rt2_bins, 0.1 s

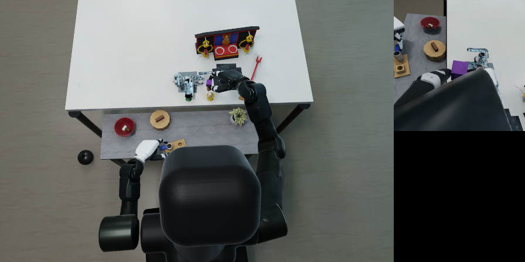R 549 -96 194, 15 80 -58, 99 -9 13, 20, tips -32 64 206, -24 102 200, -28 70 135, -50 80 129, -71 91 124. L 338 104 -12, 22 -73 -65, 98 19 11, 43, tips 11 51 214, 6 113 210, 19 64 148, 41 72 143, 64 83 142. Camera 33 -11 1188, 30 -2 -95, -6 -100 0

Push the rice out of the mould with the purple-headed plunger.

0 119 135 122 128 127 132 255 128 128 128 128 128 128 128 128 128 128 128 128 128 128 128 127 133 134 128 128 128 123 128 128 128 128 128 128 128 128 128 128 128 128 128 128 128
